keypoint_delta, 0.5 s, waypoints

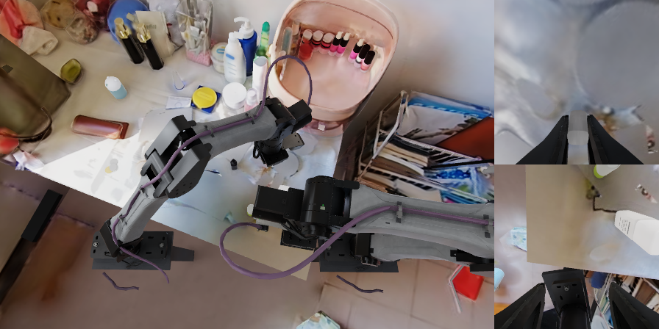R 109 639 78, 0 100 0, 17 0 99, 53. L 63 777 299, -1 100 -1, 41 0 -91, 15. Camera 796, 0 94 33, 100 0 0

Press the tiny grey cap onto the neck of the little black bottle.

R500500500500500496501500505 L405414471490501515512500490
